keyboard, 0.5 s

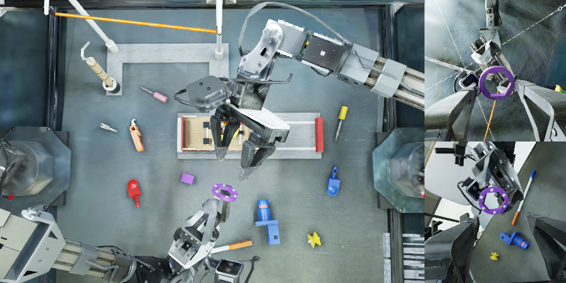R 23 577 8, -29 41 -86, -53 68 51, 57. L 5 591 -44, 51 -45 73, 36 89 29, 45. Camera 857, -2 100 8, 100 2 0

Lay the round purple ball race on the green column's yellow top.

L> x45
